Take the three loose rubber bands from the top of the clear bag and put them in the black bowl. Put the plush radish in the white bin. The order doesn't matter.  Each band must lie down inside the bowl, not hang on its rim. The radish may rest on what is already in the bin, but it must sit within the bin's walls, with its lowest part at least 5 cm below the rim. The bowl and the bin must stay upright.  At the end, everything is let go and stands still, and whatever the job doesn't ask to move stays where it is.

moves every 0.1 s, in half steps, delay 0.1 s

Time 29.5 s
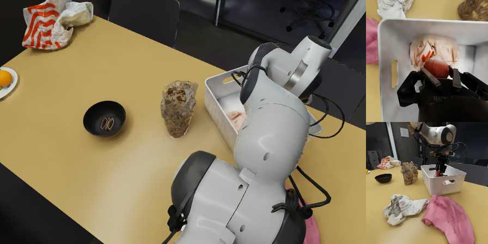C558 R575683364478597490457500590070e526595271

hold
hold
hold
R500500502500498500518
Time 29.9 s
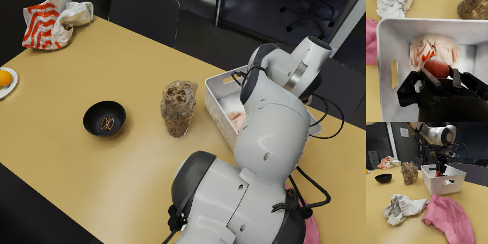C558 R575683364478597490458500591070e526596271

R500500502500498500518
R500500502500498500518
R502498500500498500512
hold
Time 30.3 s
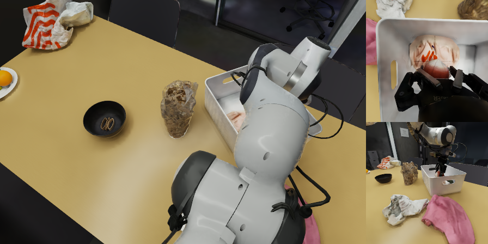C558 R575683364478597490458500591087e526596271

R504496501
R504496501
R502496500
hold
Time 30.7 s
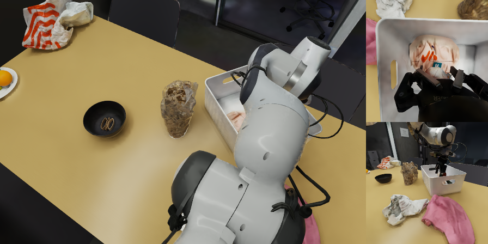C558 R575683364478597490458500591088e526596271

hold
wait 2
R500462498
R500424498
R499388494
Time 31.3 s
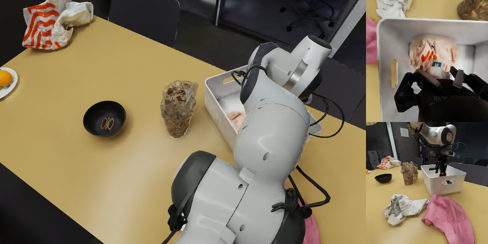C558 R575681365478597490457499590088e526596271

R496368491
R489360482
R484362475
R486404479
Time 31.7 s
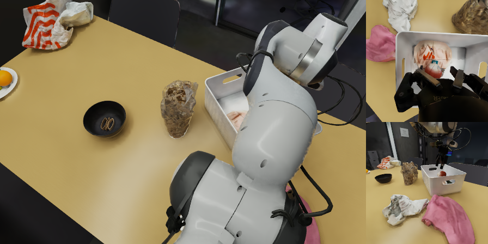C558 R575664364478597490456499590088e526594270

R489444484
R492480490
R493498493496504501500
R493502493496504501500
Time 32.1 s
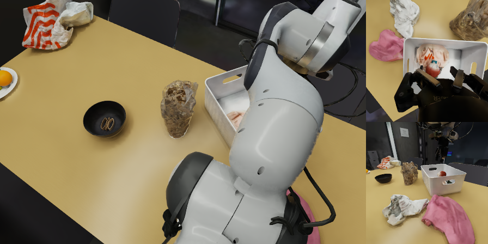C558 R574654363478597490456499590088e525592269

R495502495
hold
hold
hold
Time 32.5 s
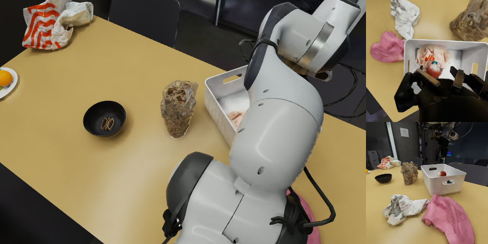C558 R574654362478597489457500590088e525592269

hold
hold
hold
hold
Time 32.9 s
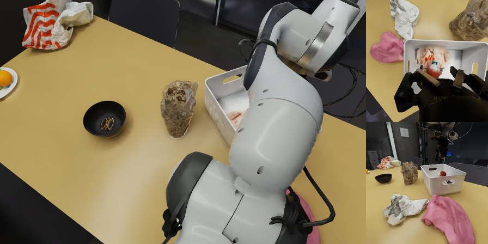C558 R573654362478597489457500590088e524592269

hold
hold
hold
hold
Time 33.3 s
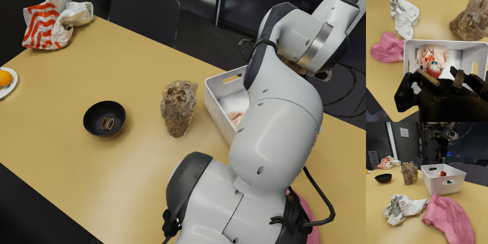C558 R573654362478597489457500590088e524592269

hold
hold
hold
hold
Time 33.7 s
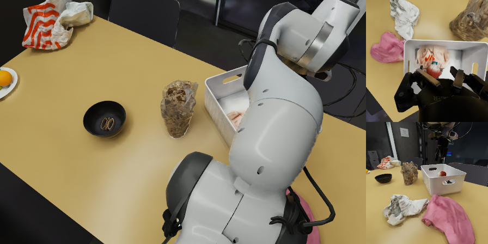C558 R573654362478597489457500590088e524592269

hold
hold
hold
hold
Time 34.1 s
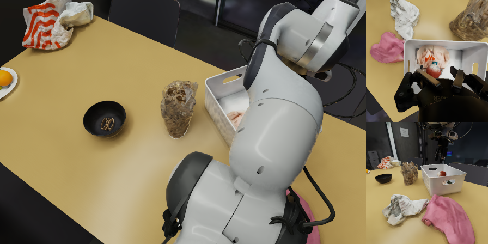C558 R573654362478597489457500590088e524592269

done
